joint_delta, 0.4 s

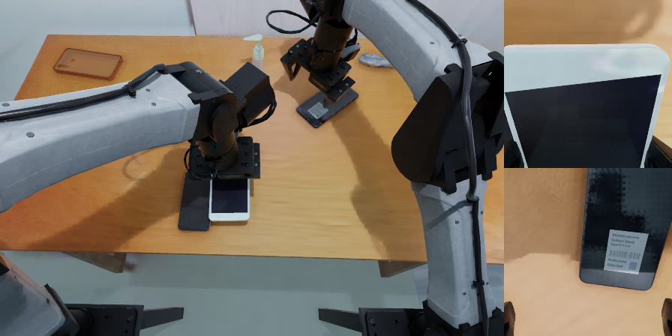R joints 20 142 138 -79 0 64, 473 -124 77, 11 4 -99, -68 -72 -10, 96. L joints -43 109 81 -56 0 -44, 273 46 60, 7 -6 -100, 1 -100 6, 77. Camera 49 -1 554, 43 0 -90, 1 -100 0

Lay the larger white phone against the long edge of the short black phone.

R466519499505496517500 L483533510504502488486
